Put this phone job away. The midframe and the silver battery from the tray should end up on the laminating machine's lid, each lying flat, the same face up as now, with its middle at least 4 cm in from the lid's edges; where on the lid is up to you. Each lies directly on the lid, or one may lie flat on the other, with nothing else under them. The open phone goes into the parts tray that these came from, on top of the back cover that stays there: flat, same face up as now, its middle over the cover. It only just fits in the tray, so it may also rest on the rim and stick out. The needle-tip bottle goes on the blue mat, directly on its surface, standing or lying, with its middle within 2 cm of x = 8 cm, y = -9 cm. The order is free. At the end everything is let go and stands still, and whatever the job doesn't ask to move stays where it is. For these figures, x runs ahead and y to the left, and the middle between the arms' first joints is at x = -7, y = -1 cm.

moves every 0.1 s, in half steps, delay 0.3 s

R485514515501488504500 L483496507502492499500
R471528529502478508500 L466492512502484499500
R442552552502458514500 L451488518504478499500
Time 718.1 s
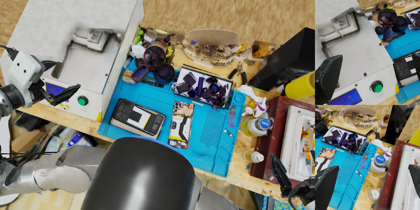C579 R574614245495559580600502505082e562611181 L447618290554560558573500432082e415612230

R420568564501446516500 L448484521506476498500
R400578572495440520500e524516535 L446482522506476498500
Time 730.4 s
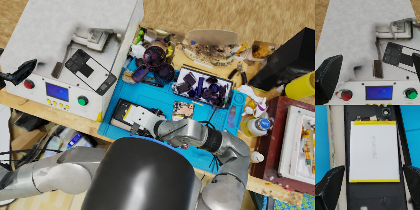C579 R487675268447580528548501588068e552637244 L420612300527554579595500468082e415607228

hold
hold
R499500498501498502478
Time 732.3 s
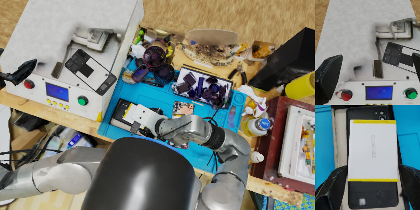C579 R488666270445579527546501589060e552634247 L420612300527554579595500468082e415607228

R432394577497508519490
R412408573495512512490
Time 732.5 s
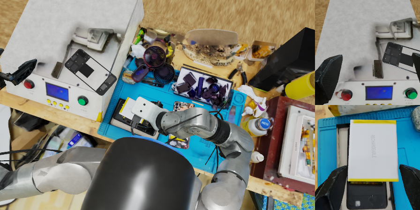C579 R487656275439574526544505590060e552629251 L420612300527554579595500468082e415607228

R395434569496518495490
R394458574496526485490
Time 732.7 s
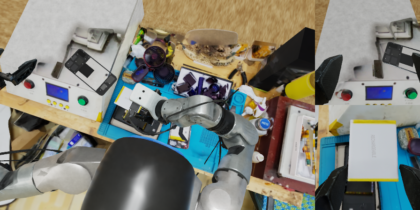C579 R482647282434570527544507590060e548622257 L420612300527554579595500468082e415607228

R395486571496530478490
R403504577497536476490
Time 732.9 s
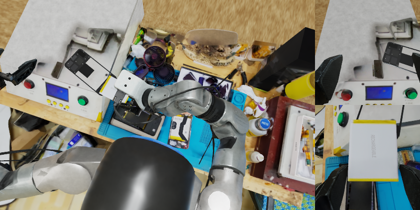C579 R472640287435571528546507589060e539616263 L420612300527554579595500468082e415607228

R439520571501534483490
R467532559502528491490
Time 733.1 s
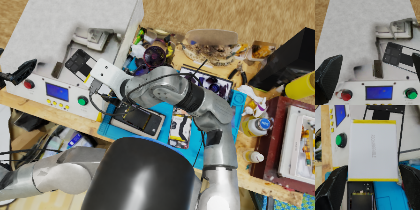C579 R460637291441576530550505587060e526608265 L420612300527554579595500468082e415607228

R498534546501518498490
R503524532506510500490
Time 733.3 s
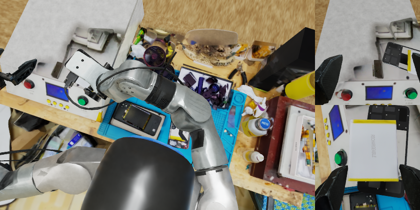C579 R451639294450580533556501583060e515603264 L420612300527554579595500468082e415607228

R506512521506506500490
R502502516506504500490
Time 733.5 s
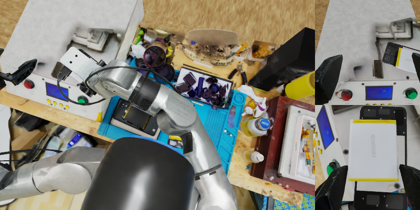C579 R450643298453581535561502579060e510602262 L420612300527554579595500468082e415607228

R502494514506502500490
R504494513
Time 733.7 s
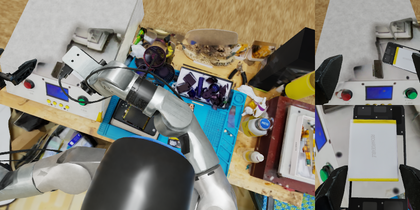C579 R451645299453581535562502578060e509602262 L420612300527554579595500468082e415607228

R504494513504502501514
R504494513504502501512
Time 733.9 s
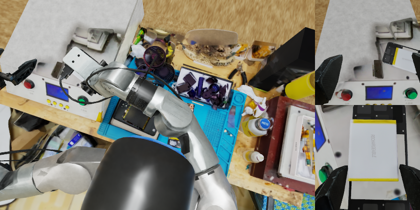C579 R451645299454581536562501578060e509603262 L420612300527554579595500468082e415607228

R503494512504504501509
R502496508
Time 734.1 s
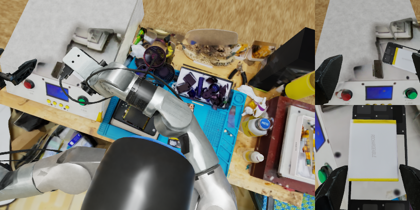C579 R451645299454581536562500578062e509603262 L420612300527554579595500468082e415607228

R501498504
hold
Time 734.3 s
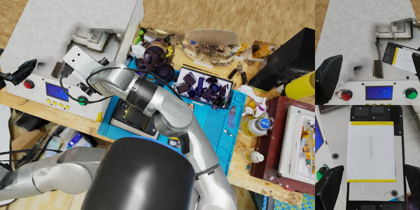C579 R451645300454580537563500578071e509602262 L420612300527554579595500468082e415607228

hold
hold
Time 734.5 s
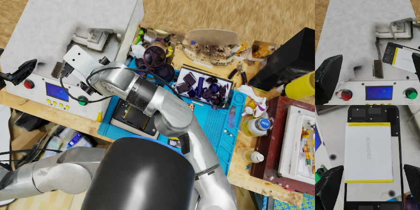C579 R451644300454580538563499577071e509602262 L420612300527554579595500468082e415607228

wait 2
R500488500
R500476500
R510472493499486496500
R520478482496474493500
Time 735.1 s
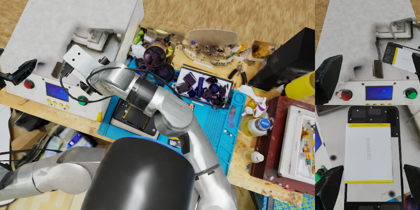C579 R451644301454580539563499577071e509602262 L420612300527554579595500468082e415607228

R542494465499454484511
R562506453504442478511
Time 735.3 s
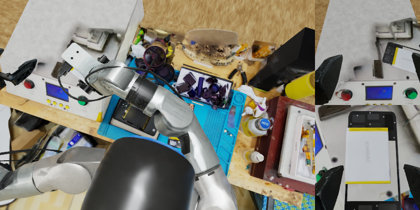C579 R451641301453580538562499578071e510600262 L420612300527554580595500468082e415607228

R577518449506436476506
R577528443505432474500
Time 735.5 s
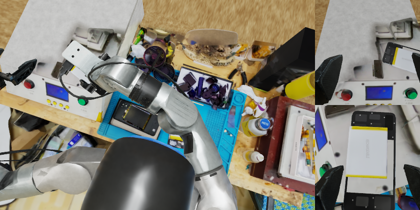C579 R454639299451581532553498585075e514599263 L420612300527554580595500468082e415607228

R577532443505432474500
R576532445506432477500
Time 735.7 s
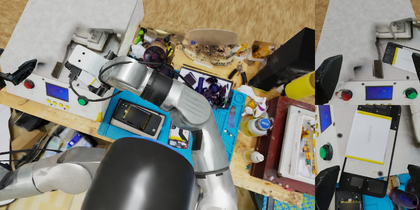C579 R461639296451583525537494593081e521597265 L420612300527554580595500468082e415607228

R577532447506432477500
R577534447507432479500
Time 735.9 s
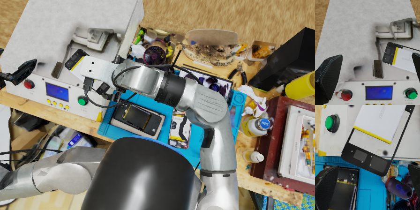C579 R469642291453587516517491598081e528596266 L420612300527554580595500468082e415607228

R575534450507432479500e559498488
R576534454509432479500
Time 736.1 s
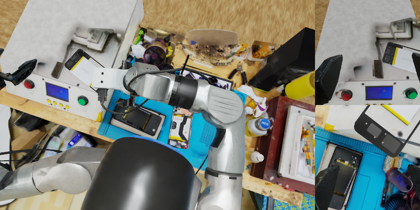C579 R476645286456590509497489599081e535595265 L420612300527554580595500468082e415607228

R575534458511432478500
R578534459511432478500
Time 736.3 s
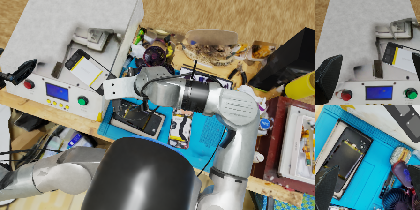C579 R483648282461592502477488597081e540594264 L420612300527554580595500468082e415607228

R578538459509432479500
R578538461509432481500
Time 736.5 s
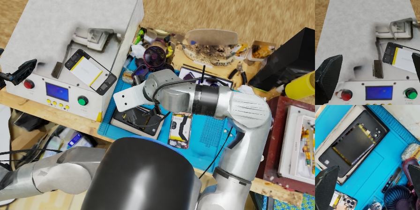C579 R490651278467594497458488590081e545594262 L420612300527554580595500468082e415607228

R577538464511432480500
R579538465511432480500e538514479
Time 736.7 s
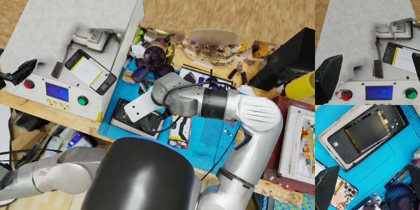C579 R498654274474596493440489579081e549593261 L420612300527554580595500468082e415607228

R578540466511432478500e534518480
R574540469513432480500
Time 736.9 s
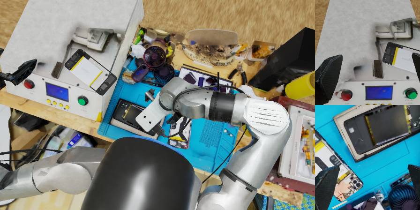C579 R505657271480598492425491566081e553593259 L420612300527554580595500468082e415607228

R559536479514440482500
R547536483511448487500
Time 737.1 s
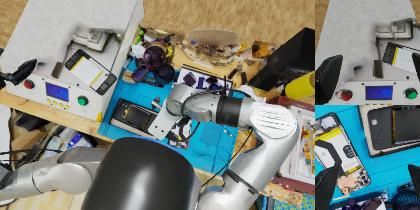C579 R512661268488599491414494550081e556594257 L420612300527554580595500468082e415607228

R524524491506468492500
R512512497503486497500
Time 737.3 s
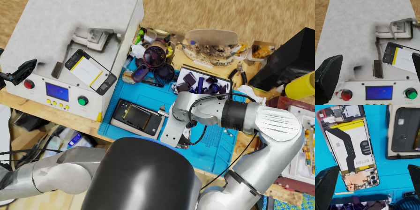C579 R518664265495600494405497532081e558595255 L420612300527554580595500468082e415607228

R502504501
hold
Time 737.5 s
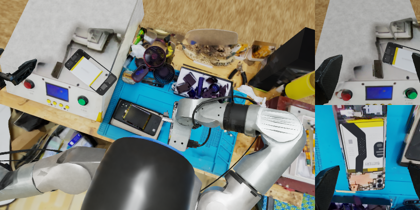C579 R520666264498600495402499520081e559596255 L420612300527554580595500468082e415607228

hold
hold
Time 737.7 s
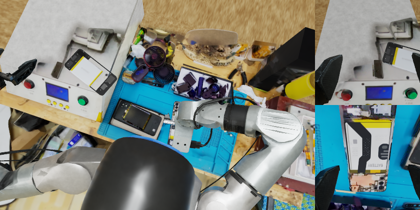C579 R521666264499600496402499519081e559596255 L420612300527554580595500468082e415607228

R506516498
R509532495
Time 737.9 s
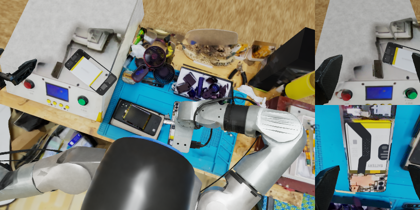C579 R521666264499600496402500518081e559596255 L420612300527554580595500468082e415607228

R510542497
R506544500
R505538503
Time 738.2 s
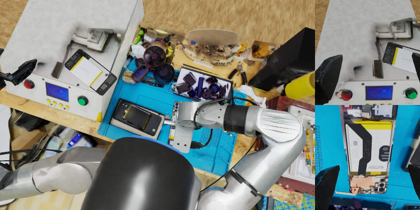C579 R521669263498600495402499519081e559598255 L420612300527554580595500468082e415607228

R503532503
R502518506
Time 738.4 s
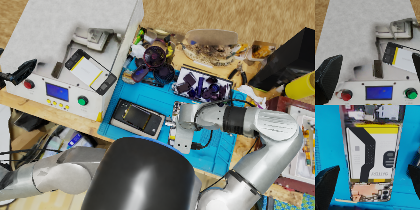C579 R522673263498600495402499519081e559600255 L420612300527554580595500468082e415607228

R501508504
hold
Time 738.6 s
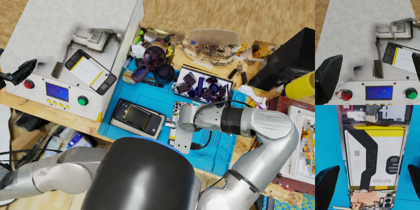C579 R522676263499600495402500519081e559602255 L420612300527554580595500468082e415607228

hold
hold
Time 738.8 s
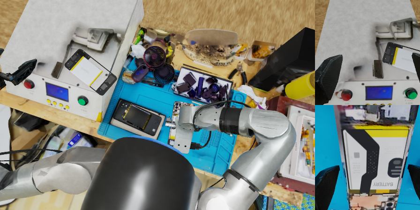C579 R522677263499600496402500519081e559603256 L420612300527554580595500468082e415607228

hold
R500500500499500498477
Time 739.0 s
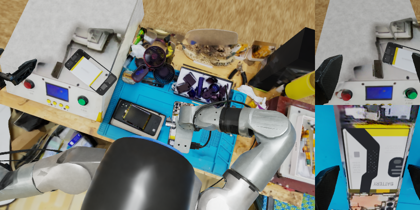C579 R522677263499600496402500519081e559603256 L420612300527554580595500468082e415607228

R498500501500500500477
R498500501500500500486
R500500500500500500486
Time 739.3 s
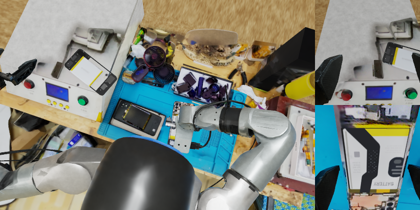C579 R522677263499600496402500519072e559603256 L420612300527554580595500468082e415607228

R500500500500500500486
hold
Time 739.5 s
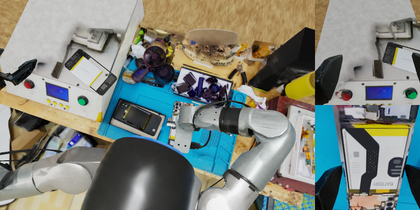C579 R522677263499600496402500519072e559602256 L420612300527554580595500468082e415607228

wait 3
R500488500
R500478500
R496464499502490499490
R492458500502478501490
R480460502505458503490
R472466504505446505490
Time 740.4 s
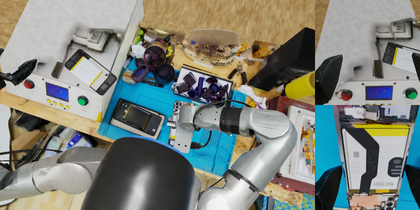C579 R522674264500600497402500518072e559601256 L420612300527554580595500468082e415607228

R463476508506436507490
R463484515506436507490
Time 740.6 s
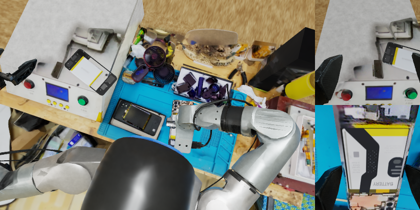C579 R521671264499600498400500508072e558598256 L420612300527554580595500468082e415607228

R460490520504434507490e467506522
R459492524504434505490e461510524
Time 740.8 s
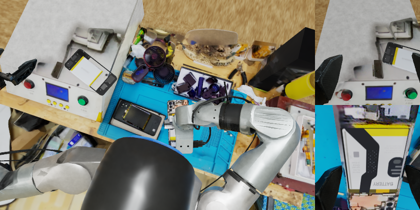C579 R518669264498600499401498489072e556597257 L420612300527554580595500468082e415607228

R454494528501436504490
R454496528501436502490
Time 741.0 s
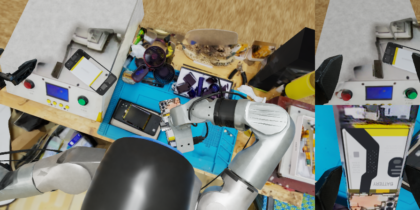C579 R514668265496600499405496469072e553597259 L420612300527554580595500468082e415607228

R449494531500436500490
R447492534499438496490
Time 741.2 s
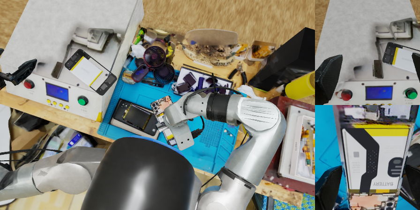C579 R510668267495600498413495451072e548598262 L420612300527554580595500468082e415607228

R438484532500438494490
R437476534504440491490
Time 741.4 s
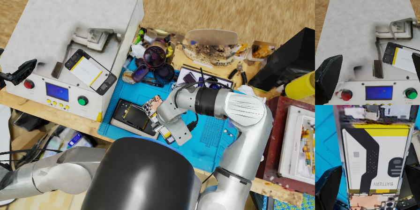C579 R505668269495600496425494434072e541598264 L420612300527554580595500468082e415607228

R442470531507450490490
R450470529507460490490
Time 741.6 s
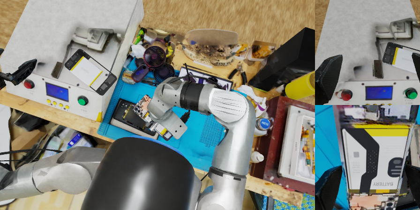C579 R499668270497600494440494420072e533598266 L420612300527554580595500468082e415607228

R475478522507480494490
R492488517505494496490
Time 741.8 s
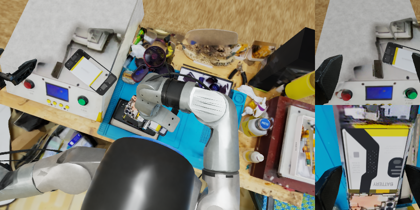C579 R492666272500600495456496410072e524598265 L420612300527554580595500468082e415607228

R506492513
R503494512
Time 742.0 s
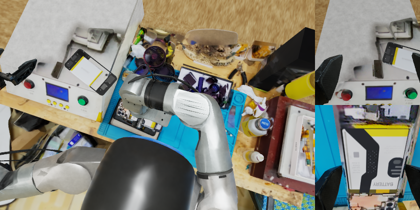C579 R489664273503600497465498406072e519597265 L420612300527554580595500468082e415607228

R502494508
R503494510
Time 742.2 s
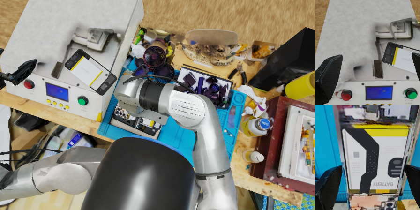C579 R489664274504600497464499407072e517597264 L420612300527554580595500468082e415607228

R502496506
R504498505
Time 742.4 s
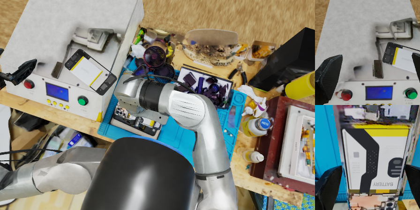C579 R489664274504600498464499407072e517597264 L420612300527554580595500468082e415607228

hold
hold
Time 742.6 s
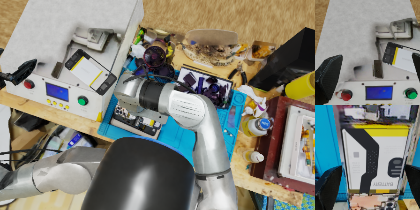C579 R489663274504600498464499407072e517597264 L420612300527554580595500468082e415607228

hold
hold
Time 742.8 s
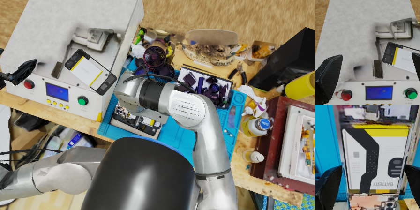C579 R489663275504600498463500407072e518596264 L420612300527554580595500468082e415607228

R493510490
R486522479
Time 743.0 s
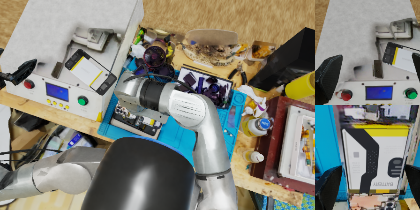C579 R489663275504600498463500407072e518596264 L420612300527554580595500468082e415607228

R478534467
R476542461
R484542473
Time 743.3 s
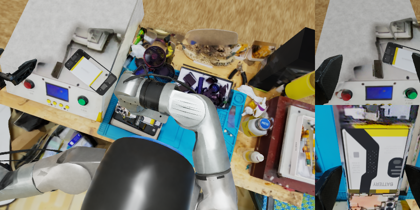C579 R489664275505600500464502407072e517597264 L420612300527554580595500468082e415607228

R491540484
R496534493
